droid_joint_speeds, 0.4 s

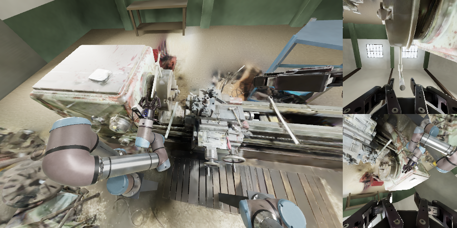R joints 101 -115 72 -98 -53 -4, 280 -99 968, 50 71 -50, -65 69 32, 60. L joints 29 -87 133 -256 -32 26, 491 303 670, 96 0 27, 0 100 0, 44. Camera 31 77 1162, 54 14 -83, 14 -99 -7

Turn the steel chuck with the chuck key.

[0.00, 0.00, 0.00, 0.00, 0.00, 0.00, 0.31, 0.00, 0.01, 0.00, -0.01, 0.00, 0.01, 0.53]
